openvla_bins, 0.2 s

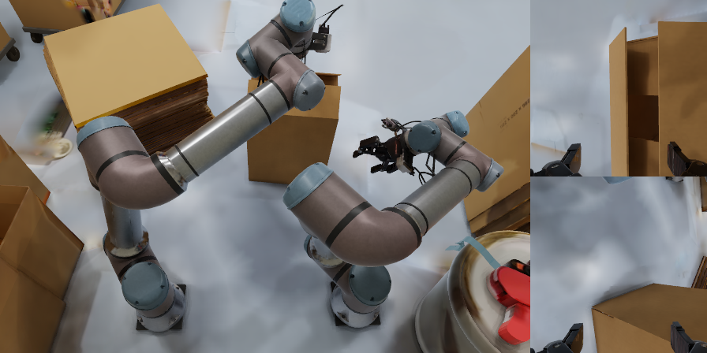R 311 -44 1196, -63 30 72, -74 -52 -43, 87. L 82 -337 1094, 4 3 100, -11 99 -3, 88. Camera 1211, 1 -57 -82

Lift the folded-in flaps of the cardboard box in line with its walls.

128 128 128 128 128 128 255 128 128 128 127 127 128 255
